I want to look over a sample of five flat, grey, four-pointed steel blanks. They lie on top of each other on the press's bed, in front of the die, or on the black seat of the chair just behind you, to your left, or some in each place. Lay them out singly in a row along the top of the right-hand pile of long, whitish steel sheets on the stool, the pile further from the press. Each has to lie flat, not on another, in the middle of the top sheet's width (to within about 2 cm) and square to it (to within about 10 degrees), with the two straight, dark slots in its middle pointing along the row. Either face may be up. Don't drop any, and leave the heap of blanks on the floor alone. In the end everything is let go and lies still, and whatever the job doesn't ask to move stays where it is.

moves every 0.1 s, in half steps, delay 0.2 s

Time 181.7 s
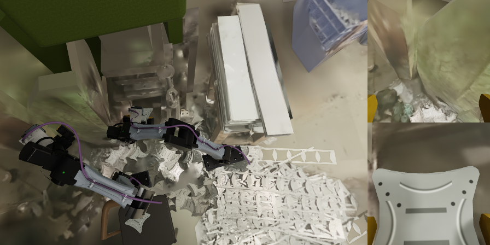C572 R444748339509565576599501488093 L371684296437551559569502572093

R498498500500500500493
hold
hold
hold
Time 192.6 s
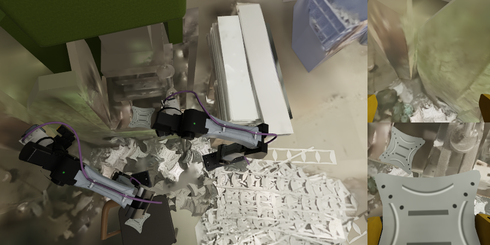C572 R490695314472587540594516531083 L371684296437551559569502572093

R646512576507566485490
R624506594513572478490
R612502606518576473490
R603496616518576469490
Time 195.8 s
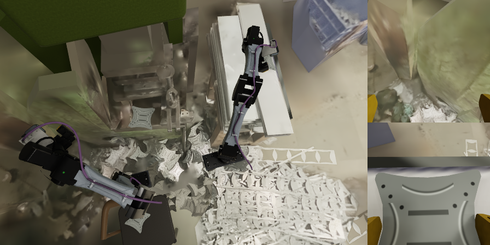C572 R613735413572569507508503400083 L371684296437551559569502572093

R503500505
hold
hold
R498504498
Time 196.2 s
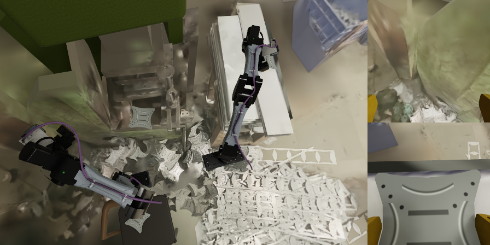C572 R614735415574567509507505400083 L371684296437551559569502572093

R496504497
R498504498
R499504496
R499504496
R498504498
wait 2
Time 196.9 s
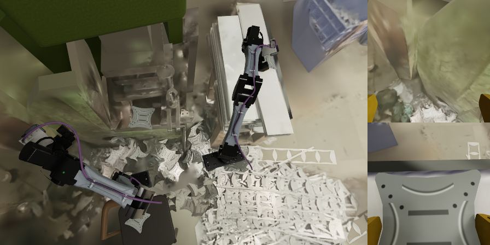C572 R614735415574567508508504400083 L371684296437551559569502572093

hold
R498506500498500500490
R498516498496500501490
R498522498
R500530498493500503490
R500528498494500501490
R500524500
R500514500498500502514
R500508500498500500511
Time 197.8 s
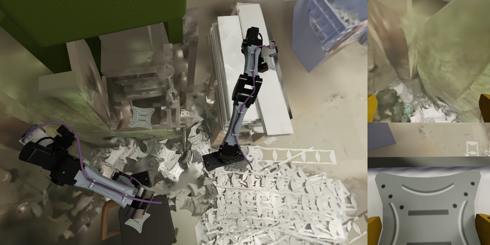C572 R614738414573568507508502400083 L371684296437551559569502572093

R500492500502500500509
R500476500504500499500
R500458500509500498500
R500440500513500496500
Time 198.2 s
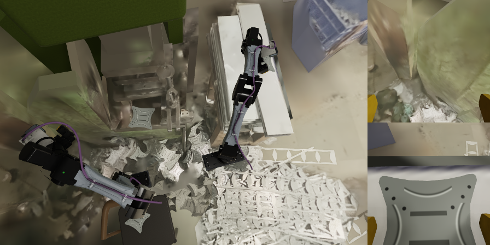C572 R614738414573568507508502400093 L371684296437551559569502572093

R500426500515500497500
R500412498517500495500
R473386480513496498500
R447362461506492499500
R409354435495484503500
R376364416487476506500
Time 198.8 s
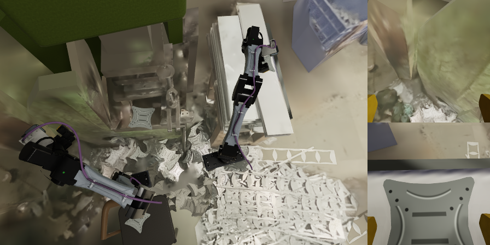C572 R614734414574567509508504400093 L371684296437551559569502572093

R354384402478470508500
R352400393474468509500
R357410386476466509500
R363416381477464512500
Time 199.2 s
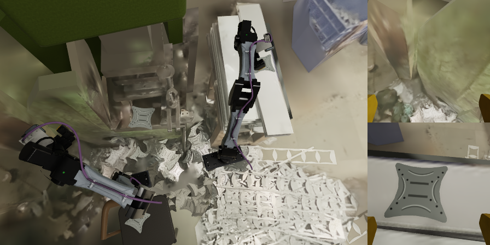C572 R595715405572568515520500402093 L371684296437551559569502572093

R364418375483460515500
R362418375489458516500
R361424370494454521500
R361430370495452524500
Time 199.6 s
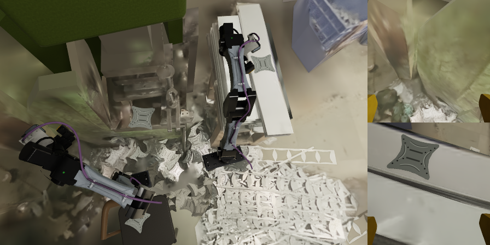C572 R573703391566571523539493408093 L371684296437551559569502572093

R363440367498448528500
R364448365500446531500
R367458359499442536500
R367462357500440541500
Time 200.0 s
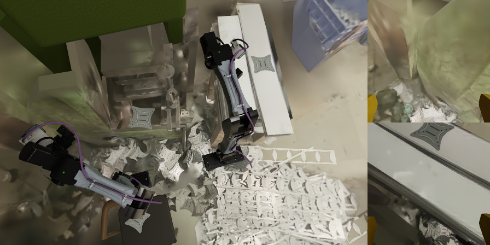C572 R550691375551575541563499422093 L371684296437551559569502572093

R370468356499436545500
R370472356501434547500
R365474367501436545500
R361474377499438545500
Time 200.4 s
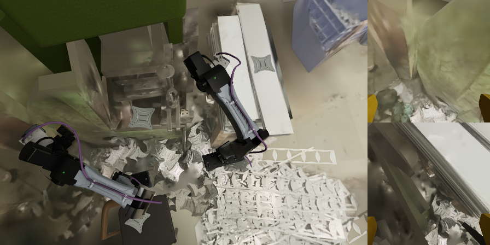C572 R527684356521579558585515450093 L371684296437551559569502572093

R348478403500444539500
R336480423501450537500
R326488441502462531500
R317494456502470529500
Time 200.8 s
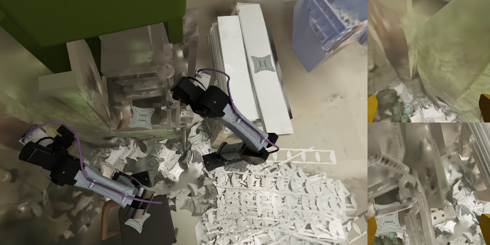C572 R505681338487579560594528483093 L371684296437551559569502572093

R316502463505480525500
R323506469509486524500
R333524477512496521500
R342540483515502517500
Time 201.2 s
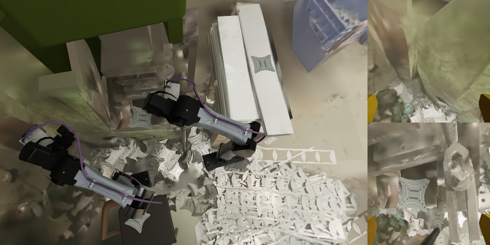C572 R477686329473578556595531502093 L371684296437551559569502572093

R364570495516512509500
R379588503517516505500
R411608519517522497500
R435624528518524491500
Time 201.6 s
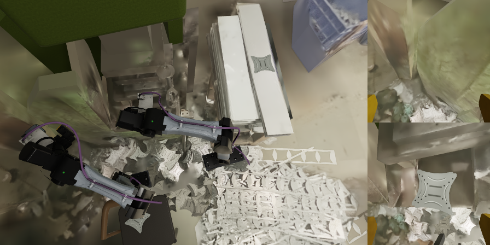C572 R456698326473576559596528507093 L371684296437551559569502572093

R466630538515524487500
R488632540512522482500
R504614544508520481500
R511596545505520483500
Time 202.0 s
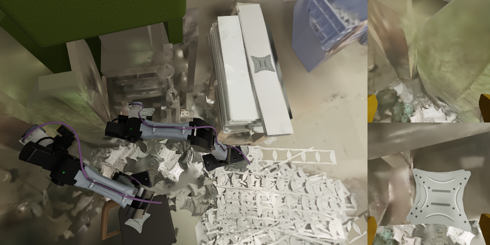C572 R444724330489573567599516499093 L371684296437551559569502572093

R514568544504518489500
R513552535502514492500
R508524520503510496500
R504508511502506500500
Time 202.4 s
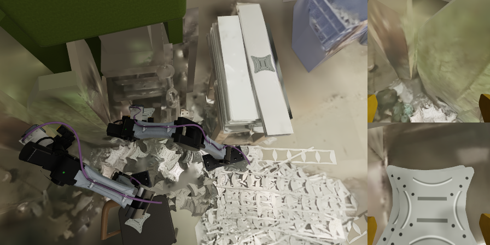C572 R445740336502573569600504492093 L371684296437551559569502572093

R503500505
R502498502
R504498503
R505498503
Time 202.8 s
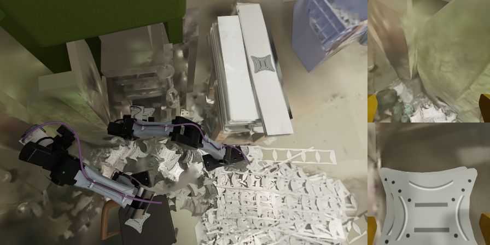C572 R445743337504572569599504491093 L371684296437551559569502572093

R504498503
R504498503
R504500501
R504500501
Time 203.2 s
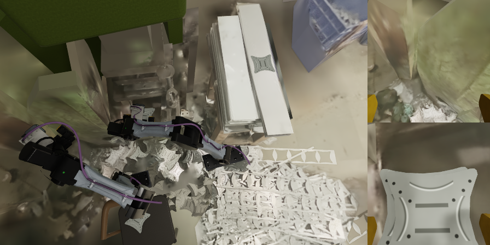C572 R445743337504572569599505490093 L371684296437551559569502572093

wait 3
R504512499499500494500
R504524499498500491500
R506530499498500489500
R506532499498500489500
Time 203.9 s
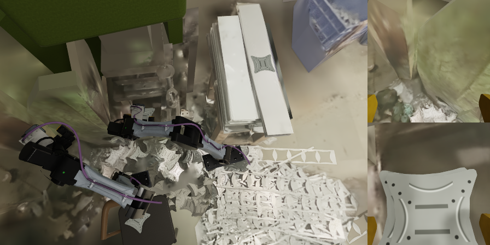C572 R446743338504572569599505489093 L371684296437551559569502572093

R506526499498500491500
R504524499498500491500
R504518499499500494500
R504512499
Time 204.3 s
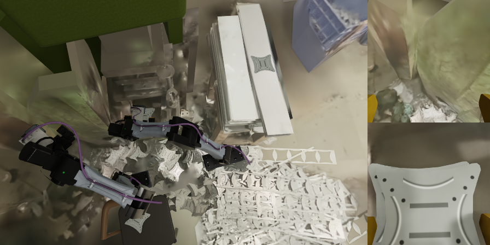C572 R446747338507572569599501489093 L371684296437551559569502572093

R503508496
R503510496
R503508496
R503508496
R503508496
R503508496
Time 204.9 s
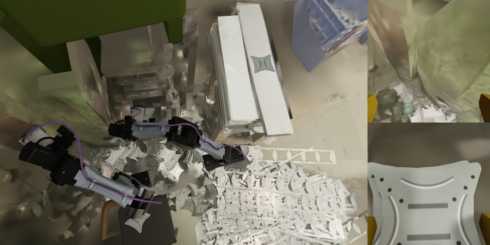C572 R446748338508572569599500488093 L371684296437551559569502572093

R503508496
R503508495
R503508496
R503508496
R503508496
R503510496496500497480
R503512496497500495480
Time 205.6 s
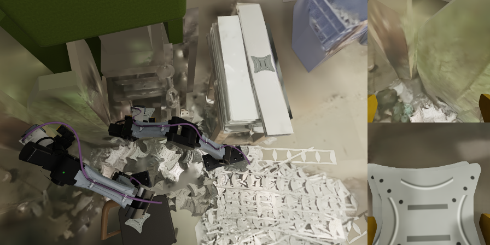C572 R446748338508571570599500488093 L371684296437551559569502572093

R505512495495498495488
R505512495495498495490
R503494496496498501490
R501476496497498505490
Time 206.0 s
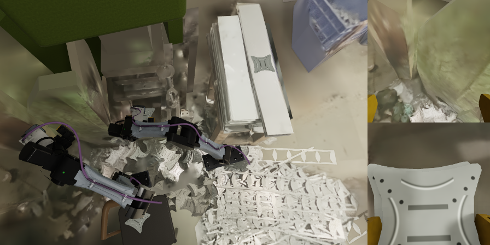C572 R446748338508571570599500488083 L371684296437551559569502572093

R499452496498498512490
R497428495500498518490
R497430495500498518490
R497432495501498516490
R496434499503498517490
R496436501503498517490
R493436503505500517490
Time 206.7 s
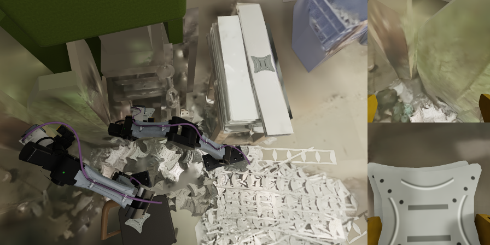C572 R447747338508572569599500488083 L371684296437551559569502572093

R493436503505500517490
R493438503505500517490
R495450505503500515490
R495468503504500511490
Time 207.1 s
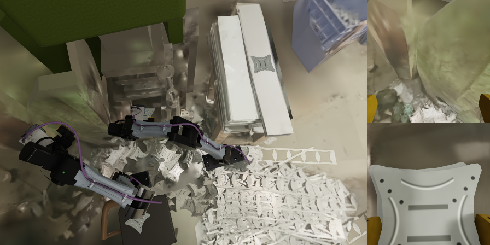C572 R446745337507572569599502488083 L371684296437551559569502572093

R496488501
R496504501
R495506503
R493504503
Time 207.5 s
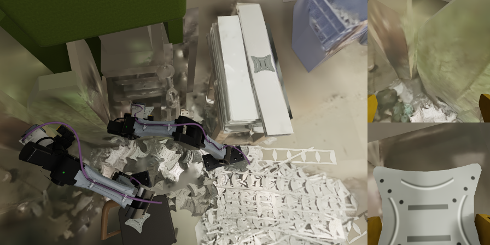C572 R446739337503572569599507488083 L371684296437551559569502572093

R493502503
R495502503
R497502504
R498502502
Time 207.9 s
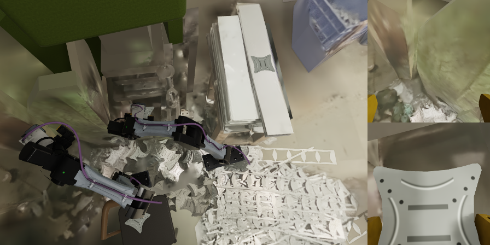C572 R446739337503572569599507488083 L371684296437551559569502572093

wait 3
R501498496498498498490
R498494489498494498490
R493470462492482500490
R490448437485472501490
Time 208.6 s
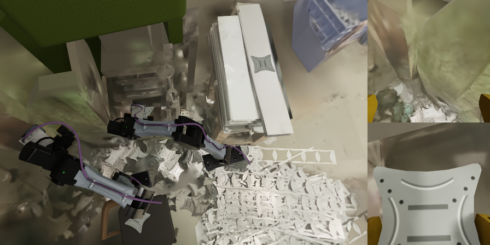C572 R446739338502572569599508488083 L371684296437551559569502572093

R491408400475454505490
R496372375465440509490
R530350371462432507490
R561350376461430502490
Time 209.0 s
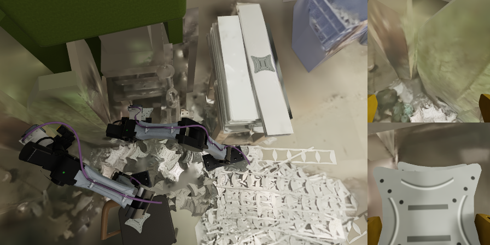C572 R444735332496574567600507498083 L371684296437551559569502572093

R606372397462436495490
R636396413464442489490
R665428437467454483490
R680448454469466484490
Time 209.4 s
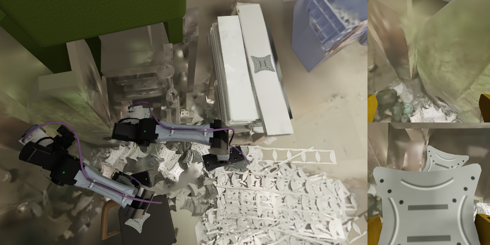C572 R452706315469581550594519529083 L371684296437551559569502572093

R692474479473482480490
R693488493477494481490
R689504513483510480490
R682514528490524480490
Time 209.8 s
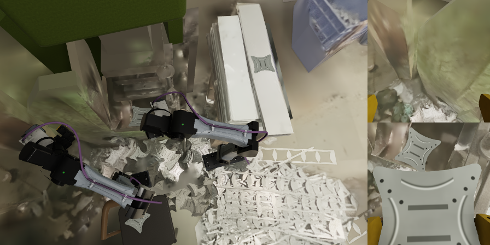C572 R475695312466586539590518539083 L371684296437551559569502572093

R672518548498542479490
R661520563502556480490
R650518577508566479490
R642514585513572478490
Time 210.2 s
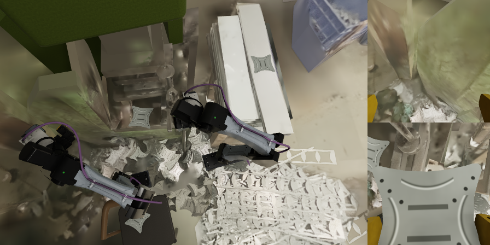C572 R508695321482589542598511519083 L371684296437551559569502572093

R632512585515574476490
R625510588515574476490
R620514595515576476490
R618518605516578479490
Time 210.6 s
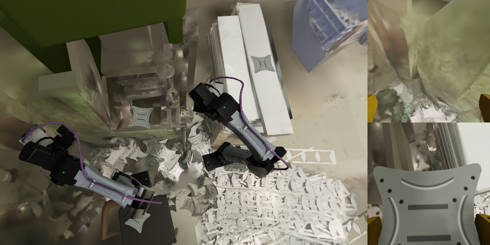C572 R532698335513587548597499477083 L371684296437551559569502572093

R621530612518578481490
R626534615520578483490
R632544618523576488490
R634548618524572491490
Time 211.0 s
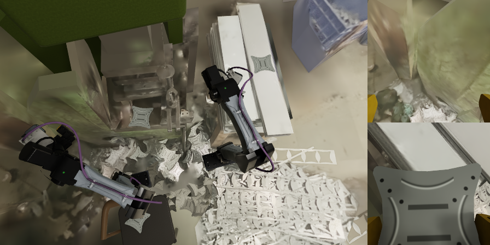C572 R551701348541582541581488443083 L371684296437551559569502572093

R638550617532566494490
R638550617535560497490
R643542614543554498490
R646536615547550499490
